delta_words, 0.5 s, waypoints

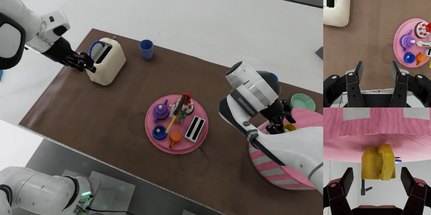R 488 645 213, 72 51 -48, 56 -1 83, 76. L -275 512 404, 29 94 15, 93 -24 -29, 56. Camera 859, -1 90 43, 100 1 0

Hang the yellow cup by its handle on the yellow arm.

R away 3 tipaway 0 open 1 L right 0 tipaway 0 close 1
